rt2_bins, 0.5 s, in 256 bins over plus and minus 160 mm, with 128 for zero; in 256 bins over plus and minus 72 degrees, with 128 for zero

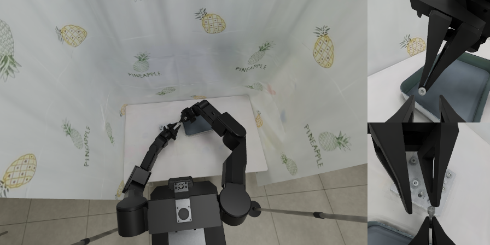R 533 -28 151, -13 71 -69, 81 48 34, 3. L 510 -6 146, 70 -68 -20, -70 -72 1, 25. Camera 30 -17 1292, 40 -2 -92, -10 -100 -2

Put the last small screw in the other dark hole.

0 128 128 128 128 128 128 255 128 128 128 128 128 128 190
